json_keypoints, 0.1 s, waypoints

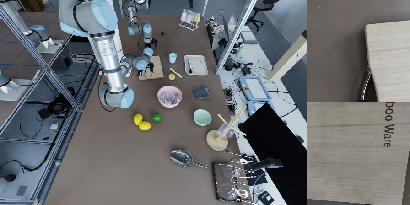R 201 -125 25, -37 7 -93, 13 -98 -13, 0. L 275 193 18, 0 -1 -100, 7 -100 1, 8. Camera 421 -1127 1002, -4 57 -82, 100 7 0
{"right": {"points": [245.6, -134.0, 136.5, 200.2, -115.5, 26.5, 202.7, -135.2, 24.0]}, "left": {"points": [275.1, 193.2, 137.9, 275.9, 178.8, 18.0, 274.0, 206.4, 17.8]}}

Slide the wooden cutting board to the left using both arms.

{"right": {"points": [245.8, -105.8, 136.4, 200.3, -87.5, 26.5, 202.8, -107.2, 24.0]}, "left": {"points": [275.4, 219.6, 135.9, 276.2, 198.6, 16.0, 274.3, 238.7, 15.7]}}
